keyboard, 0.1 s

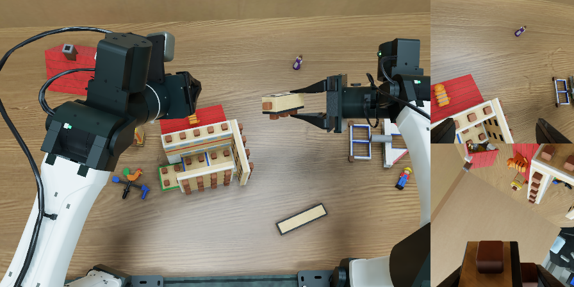R 159 631 309, -88 43 19, 7 52 -85, 43. L -52 559 303, 44 68 58, 88 -44 -16, 50. Camera 906, 0 94 34, 100 0 0

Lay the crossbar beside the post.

R> f2 w1 x43 L> d21 r6 s5 e2 l1
